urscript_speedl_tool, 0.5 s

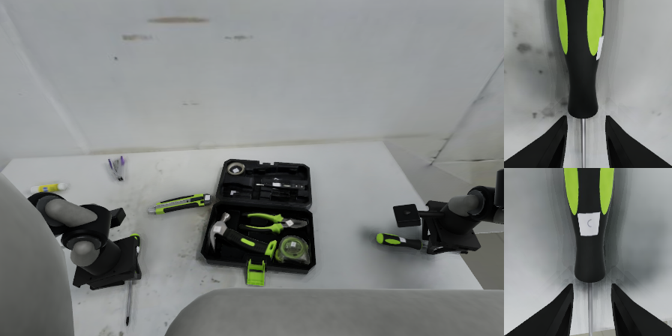R 400 524 274, 0 100 0, 18 0 98, 32. L -255 520 201, 13 99 4, 96 -13 25, 32. Base. Camera 543, 0 71 70, 100 1 0

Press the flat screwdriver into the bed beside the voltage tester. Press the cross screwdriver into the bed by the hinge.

speedl(in_tool([0.003, 0.000, 0.008, 0.00, 0.00, -0.01]), a=5) # right
rq_move(255) # right
speedl(in_tool([-0.002, -0.001, 0.010, 0.00, -0.01, 0.00]), a=5) # left
rq_move(255) # left
set_base([0.000, 0.000, 0.000])
